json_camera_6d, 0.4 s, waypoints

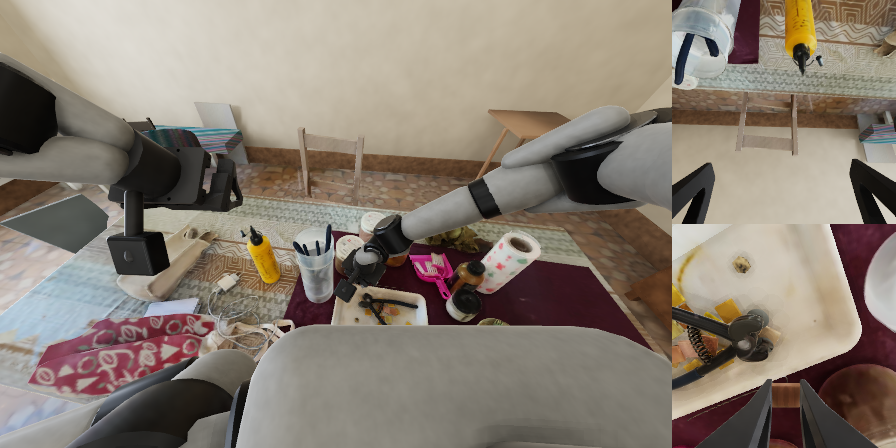R 72 171 617, -1 70 71, -81 -42 40, 17. L -194 -39 323, 5 19 98, -100 -3 6, 89. Base. Camera 649, 0 -69 -72
{"right": {"position": [0.072, 0.171, 0.617], "rotation": [-0.584, 0.573, -0.575, -0.811, -0.423, 0.403], "gripper": 0.017}, "left": {"position": [-0.194, -0.039, 0.323], "rotation": [-0.036, 0.982, -0.185, -0.998, -0.025, 0.059], "gripper": 0.089}, "base": [0.000, 0.000, 0.000]}

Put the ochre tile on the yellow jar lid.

{"right": {"position": [0.115, 0.097, 0.599], "rotation": [-0.392, 0.652, -0.650, -0.920, -0.287, 0.267], "gripper": 0.013}, "left": {"position": [-0.194, -0.039, 0.323], "rotation": [-0.034, 0.982, -0.184, -0.998, -0.024, 0.058], "gripper": 0.089}, "base": [0.000, 0.000, 0.000]}
